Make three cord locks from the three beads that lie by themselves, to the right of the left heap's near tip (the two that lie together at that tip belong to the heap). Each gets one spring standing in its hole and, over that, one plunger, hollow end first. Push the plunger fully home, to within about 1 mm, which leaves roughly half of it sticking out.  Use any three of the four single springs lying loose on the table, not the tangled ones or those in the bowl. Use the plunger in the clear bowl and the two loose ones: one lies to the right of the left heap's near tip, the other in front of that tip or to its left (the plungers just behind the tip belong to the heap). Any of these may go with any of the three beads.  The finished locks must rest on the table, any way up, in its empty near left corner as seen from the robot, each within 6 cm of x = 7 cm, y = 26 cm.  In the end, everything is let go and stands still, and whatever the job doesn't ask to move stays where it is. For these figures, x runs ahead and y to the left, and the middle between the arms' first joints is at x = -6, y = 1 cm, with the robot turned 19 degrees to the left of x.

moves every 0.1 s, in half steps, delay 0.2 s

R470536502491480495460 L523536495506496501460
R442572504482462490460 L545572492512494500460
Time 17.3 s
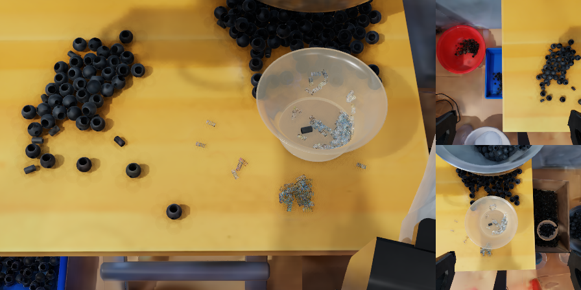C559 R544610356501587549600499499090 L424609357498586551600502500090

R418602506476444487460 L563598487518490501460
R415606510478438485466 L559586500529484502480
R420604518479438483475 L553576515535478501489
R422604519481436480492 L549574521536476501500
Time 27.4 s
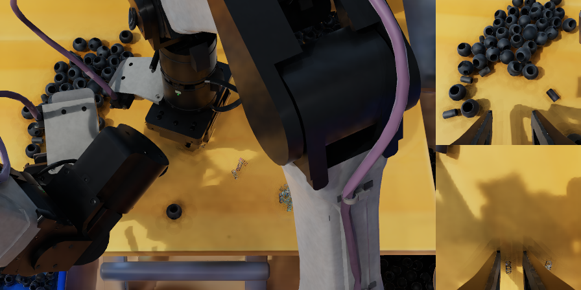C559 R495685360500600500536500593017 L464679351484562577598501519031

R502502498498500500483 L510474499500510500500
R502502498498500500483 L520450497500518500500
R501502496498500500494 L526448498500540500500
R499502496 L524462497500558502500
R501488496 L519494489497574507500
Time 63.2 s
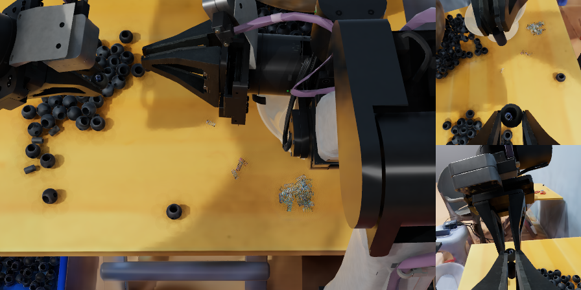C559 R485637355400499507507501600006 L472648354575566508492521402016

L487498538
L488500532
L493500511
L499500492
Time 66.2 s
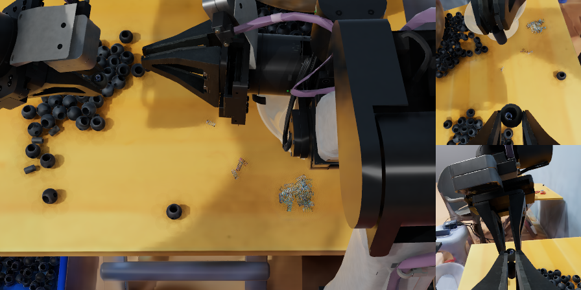C559 R485637355400499507507501600006 L472648354574567508492521403016

hold
L495500519
L491500534
L486500544
L489498536
L493498511
L501496492
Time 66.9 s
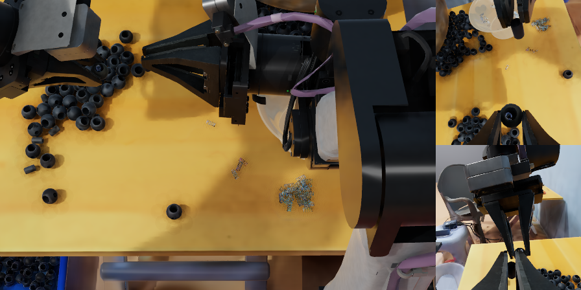C559 R485637355400499507507501600006 L471649358574567509492521403016

L504498483
L505498479
L505496481
L506496483
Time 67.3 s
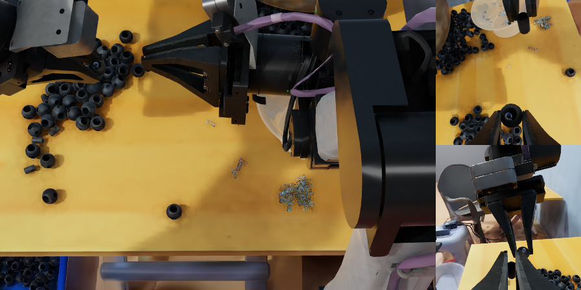C559 R485637355400499507507501600006 L471649358574567509493521403016

L507498481
L506498487
L503498493
hold
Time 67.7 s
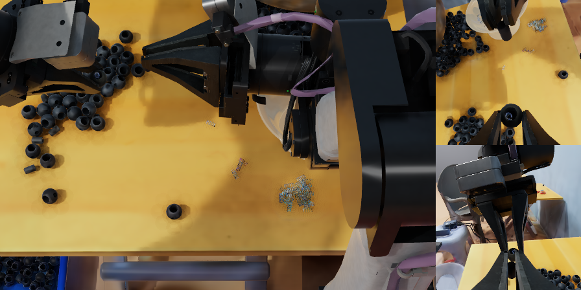C559 R485637355400499507507501600006 L472649355574567508492521403016

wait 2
L495498521
L489498536
L485498549
L487498538
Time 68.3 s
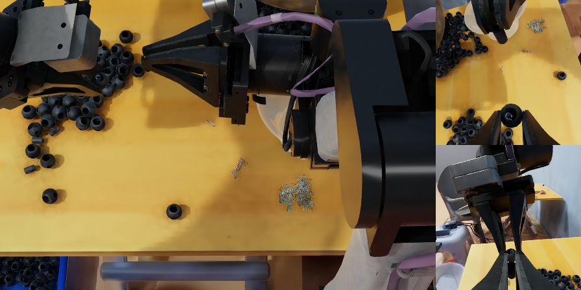C559 R485637355400499507507501600006 L472649355574567508492521403016

L495498511
L502498488
L505498481
L505498477
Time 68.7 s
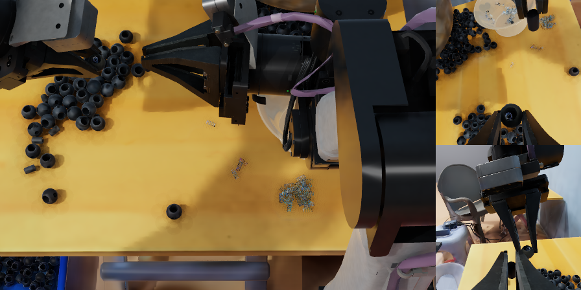C559 R485637355400499507507501600006 L471649360574567509493521403016

L505494479
L507496481
L509496480
L508498485
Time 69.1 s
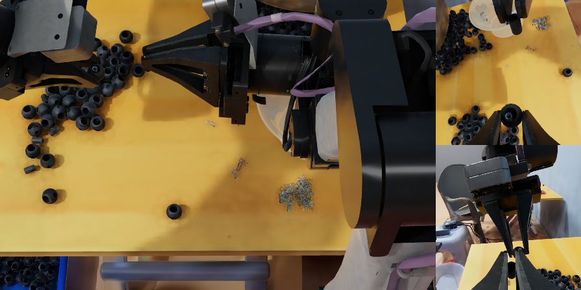C559 R485637355400499507507501600006 L471649357574567509492521403016

L505498491
L502498498
hold
hold
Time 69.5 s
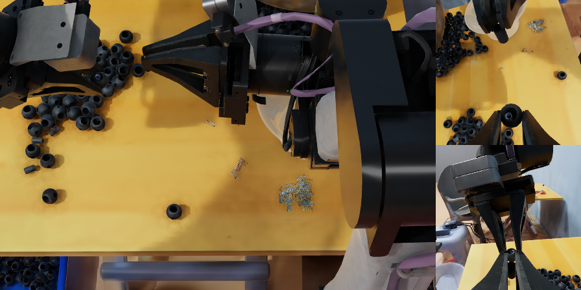C559 R485637355400499507507501600006 L472649355574567508492521403016

L495498519
L489498534
L484498547
L487498538
L495498511
L502498488
